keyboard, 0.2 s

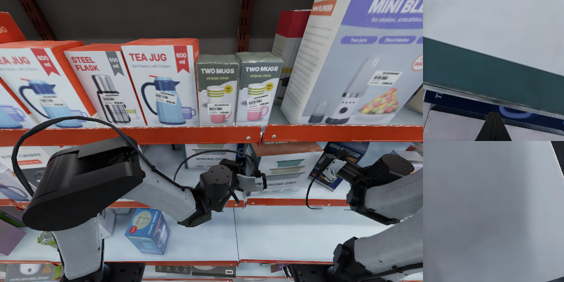R 349 369 396, -55 -4 84, 33 -93 18, 0. L 105 391 364, 55 4 84, 24 95 -20, 0. Camera 883, 0 64 77, 100 1 0

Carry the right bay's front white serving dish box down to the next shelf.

-
